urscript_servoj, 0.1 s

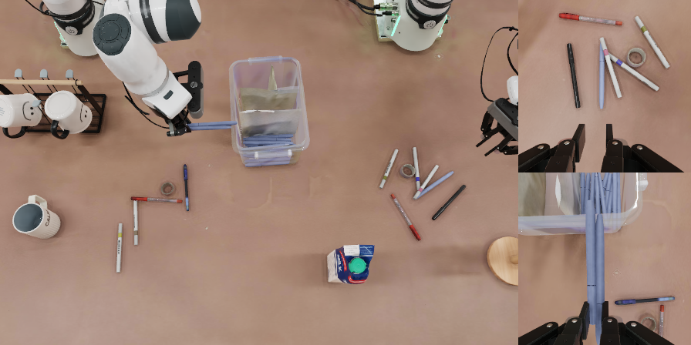R joints -61 -33 94 -125 51 121 -87, 412 -157 191, -1 16 -99, 100 5 -1, 16. L joints -5 -4 17 -147 -21 147 87, 462 596 152, 14 -21 -97, -84 -55 0, 26. Camera 860 38 1059, -35 -1 -94, 1 100 -2
servoj([-1.0615, -0.5763, 1.6443, -2.1904, 0.8892, 2.1197, -1.5188]) # right
rq_move(208) # right
servoj([-0.0843, -0.0746, 0.2915, -2.5709, -0.3730, 2.5697, 1.5185]) # left
rq_move(181) # left

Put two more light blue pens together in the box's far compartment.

servoj([-1.0732, -0.5913, 1.6644, -2.1648, 0.8833, 2.1082, -1.4954]) # right
rq_move(254) # right
servoj([-0.0941, -0.0483, 0.2861, -2.5687, -0.4116, 2.5921, 1.5424]) # left
rq_move(180) # left
